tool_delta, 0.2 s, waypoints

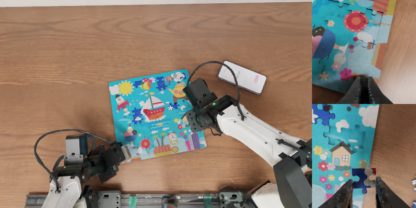R 134 826 235, -1 98 22, 95 -6 32, 26. L -127 869 110, 60 75 28, 43 -1 -90, 0. Camera 890, -1 95 33, 100 2 0

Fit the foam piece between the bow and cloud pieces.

R520462501497500506496 L486507502498493497500
